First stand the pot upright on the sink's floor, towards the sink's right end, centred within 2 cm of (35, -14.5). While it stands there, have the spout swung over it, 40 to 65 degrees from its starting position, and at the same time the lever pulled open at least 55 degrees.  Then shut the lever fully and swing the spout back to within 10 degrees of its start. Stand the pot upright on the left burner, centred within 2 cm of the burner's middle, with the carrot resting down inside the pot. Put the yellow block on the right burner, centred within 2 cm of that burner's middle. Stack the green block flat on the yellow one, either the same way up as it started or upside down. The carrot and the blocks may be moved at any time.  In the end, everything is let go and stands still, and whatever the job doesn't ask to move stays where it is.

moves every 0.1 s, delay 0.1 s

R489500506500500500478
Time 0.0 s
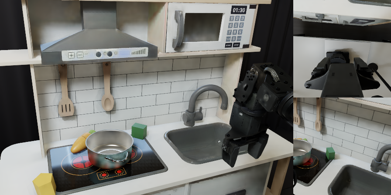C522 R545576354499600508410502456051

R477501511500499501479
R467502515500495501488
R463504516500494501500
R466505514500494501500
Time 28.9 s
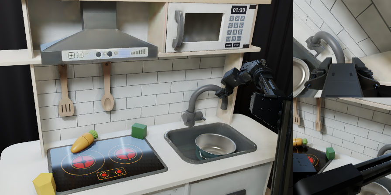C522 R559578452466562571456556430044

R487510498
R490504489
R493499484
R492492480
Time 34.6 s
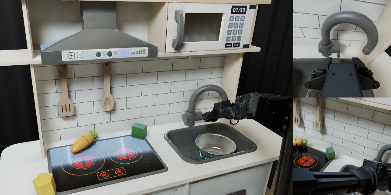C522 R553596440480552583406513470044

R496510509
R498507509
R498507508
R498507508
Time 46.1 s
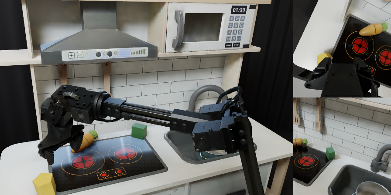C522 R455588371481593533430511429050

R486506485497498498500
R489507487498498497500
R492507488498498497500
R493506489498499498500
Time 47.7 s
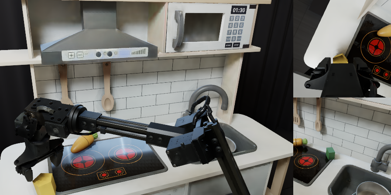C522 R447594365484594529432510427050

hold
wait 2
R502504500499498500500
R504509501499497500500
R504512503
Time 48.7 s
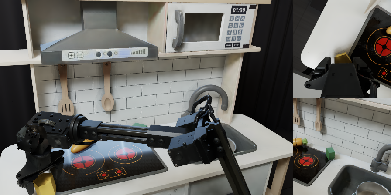C522 R447600363483595527435510425050

R503504505
R503506505
R503504506
R503502506
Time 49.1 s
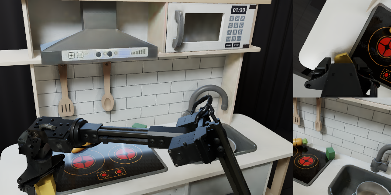C522 R447603363483595526436509424050

R503500505
R502499506
R502498506
R502498506
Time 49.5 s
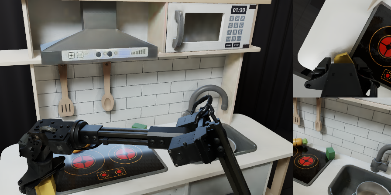C522 R448603363483595526436510424050

R502498506
R502498506
R502498504
R501498503
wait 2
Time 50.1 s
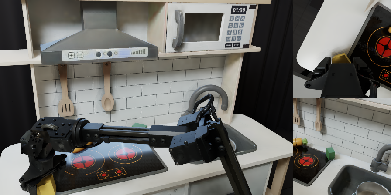C522 R448603364483595527435509424050

hold
R500501500500500500460
R500501500500500500460
R500500500500500500461
R500500500500500500461
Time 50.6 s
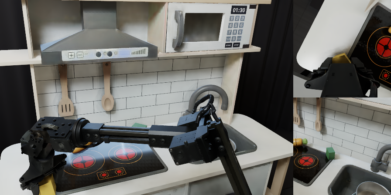C522 R448603364482595527435509424039

R500500500500500500461
R501492501
R501484501
R507485504
R512489508
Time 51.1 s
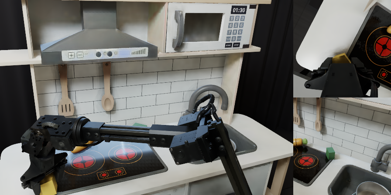C522 R449601364483595527436510424039

R519490517499501501490
R525491524499502502490
R525491526499502503490
R525492527499502503490
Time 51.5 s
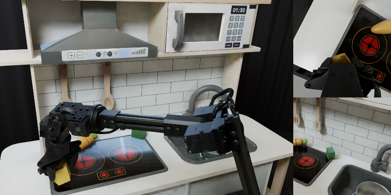C522 R457597373482595526435508425039

R526495527499501503490
R527496527499501503490
R517496517
R517497518
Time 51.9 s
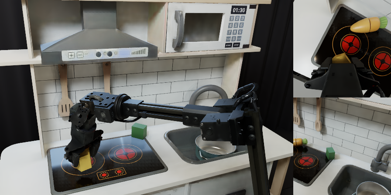C522 R465596381480595525434506425039

R521499520500501502490
R528499526499502502490
R519497519499502502490
R518498518500502502490
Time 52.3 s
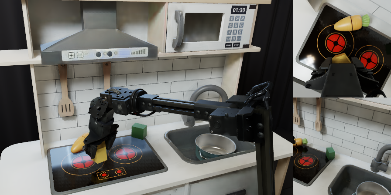C522 R474596389478594525434505425039

R521500521500501503490
R526500526499502503490
R518499518
R514504514
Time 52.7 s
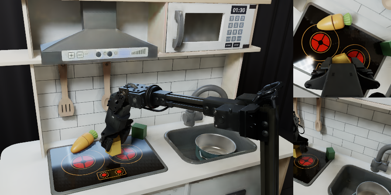C522 R483596398477594524433502426039

R512506512
R513507513499501501490
R512507512
R506505506
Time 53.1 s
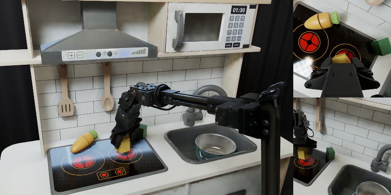C522 R486598402475594525433502426039

R504507504
R502508503
R502509502
R501510501
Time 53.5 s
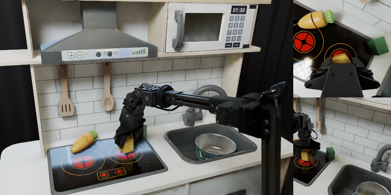C522 R488599404475593525433502426039

R500511500
R499511500
R500511500
R499508500
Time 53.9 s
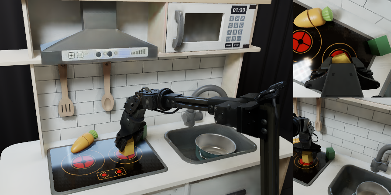C522 R488602404475593525433502426039

R500505500
R499504499
R499505499
R500505500
R499504499
R499504499
R500503499
R500503500
R500503500
R500503500
R500502500
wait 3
R500502499
hold
R500501500500500501514
R500501500500500501512
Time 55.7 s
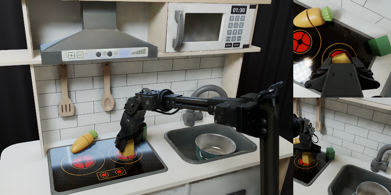C522 R488602404474593525433501426039

R500501499500500500511
R500494500
R500493501
R500494501
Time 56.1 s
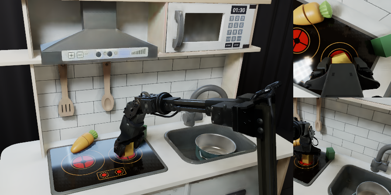C522 R488605404475594523433501426050

R499495500
R500480500
R500465501
R499462499500502500500
R497464500501503501500
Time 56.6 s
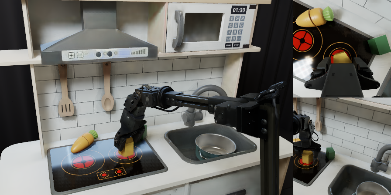C522 R488596404475594524432500427050

R492478498500507501500
R488489498501510502500
R486494499501513502500
R481497498501515502500
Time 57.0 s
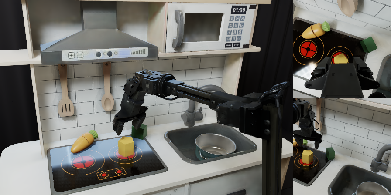C522 R487589405475592529420498440050

R480498499502516502500
R480502498501516501500
R480502497501515502500
R480504496501515502500
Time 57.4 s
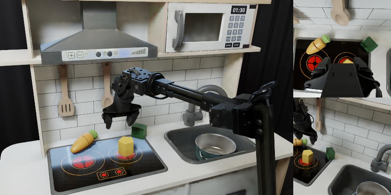C522 R482587407479590537408495461050

R481504497500516501500
R480504497500516501500
R481504497501516501500
R481505497501516501500
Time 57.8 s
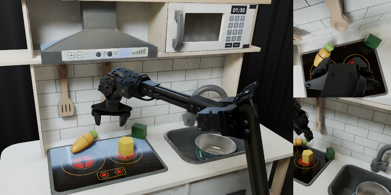C522 R476587408486588545401489490050

R480505497500516501500
R481505497500516501500
R481506497501516501500
R481506497501516501500
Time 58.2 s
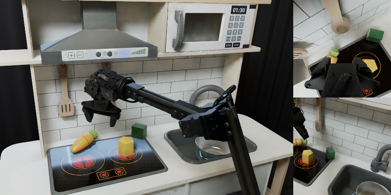C522 R470586409493587549403484516050

R481508496500517501500
R480509497500517501500
R482512497500514500500
R484514496500510499500
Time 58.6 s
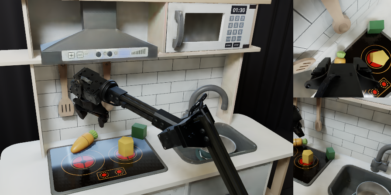C522 R465587410501586550409479537050

R487514496500508499500
R490509495500504499500
R493510495
R495509495500501498500
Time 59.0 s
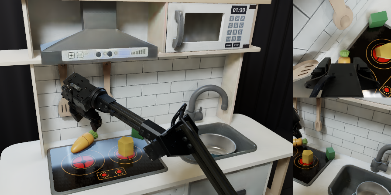C522 R462590411505586550414478546050

R494509496
R493510496500501499500
R493509495
R495507495
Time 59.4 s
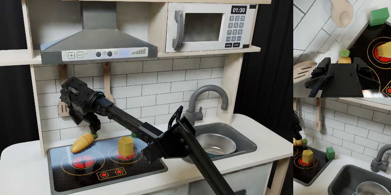C522 R461593411507586550415478548050

R495503495
R496502495
R496502495
R496503495
R496502495
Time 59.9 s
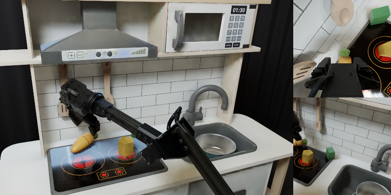C522 R461593411507586550415478548050

R497502496
R498502497
hold
hold
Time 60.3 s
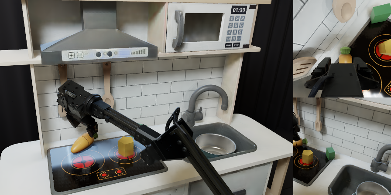C522 R460594410507586551415479547050

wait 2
R500507499
R499513499
R499508500
R498506500
R499507501
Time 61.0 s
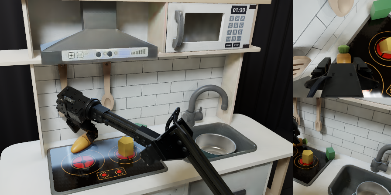C522 R460598410509586550415480549050

R499505501
R499500501
R498499500
R499502501
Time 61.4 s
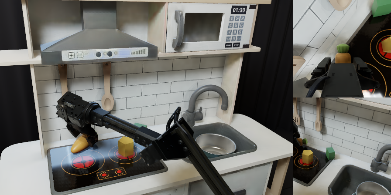C522 R460601410509586550415481549050

R499503501
R499503501
R498501500
R499498501
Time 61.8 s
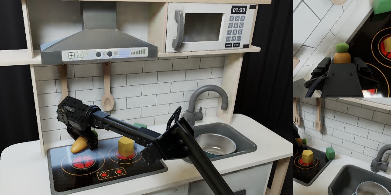C522 R460604410509586549415481549050

R499496501
R499496501
R499496501
R499495501
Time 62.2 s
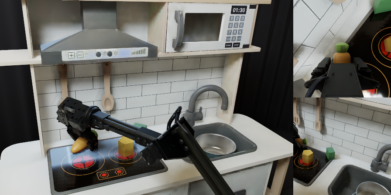C522 R460604410508586550415480548050

R499497501
hold
hold
hold
